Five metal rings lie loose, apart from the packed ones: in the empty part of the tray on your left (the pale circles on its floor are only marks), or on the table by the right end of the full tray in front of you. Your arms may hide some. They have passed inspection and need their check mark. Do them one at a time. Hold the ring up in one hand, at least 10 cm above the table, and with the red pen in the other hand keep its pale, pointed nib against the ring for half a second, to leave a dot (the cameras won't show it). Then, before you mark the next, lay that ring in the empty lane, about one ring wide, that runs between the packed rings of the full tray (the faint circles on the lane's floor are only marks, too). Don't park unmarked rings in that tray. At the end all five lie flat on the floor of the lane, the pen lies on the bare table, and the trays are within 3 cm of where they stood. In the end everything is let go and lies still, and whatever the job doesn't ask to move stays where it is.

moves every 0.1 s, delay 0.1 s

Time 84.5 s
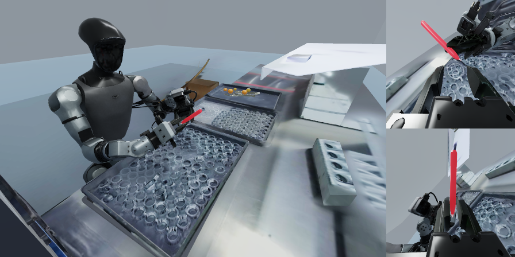C532 R496568374580473553553574459011e417590361 L492576381508518402404528497042e460595449

R499500502 L497501499
R499500502 L497501499
L497501499
L498501499
L498501499
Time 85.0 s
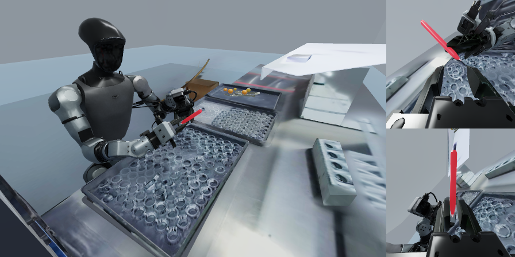C532 R496568374580473554553574459011e417590361 L492576381508518402404528497042e460595449

L498500499
L498500499
L498500499
L498501499
L498500499
L498500499
L498500499
L498500499
L498500499
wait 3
L500502503
L502504506
L505518510507499503490
L509530514514498507490
R501498496 L511546512524496511490
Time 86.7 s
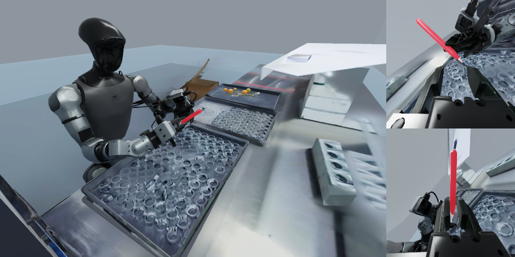C532 R495568376579474555553575460011e417590361 L491579382506522403404528500042e460595450

R501498495 L511555509531494515490
R501499496 L511558507535494516490
R501499497 L510560507536493516490
R501499497 L509556508533493515490
R501500497 L507550509529493513490
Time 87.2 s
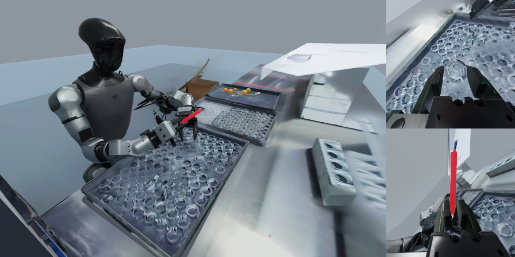C532 R495568376579473555553575460011e417590361 L494599383502561421401510506042e468588450

R501499497 L507537510521494510490
R501499497 L506526509515495506490
R501500497 L506515508508496503490
R501500497 L506507506504496501490
R501500497 L506502505502497500490
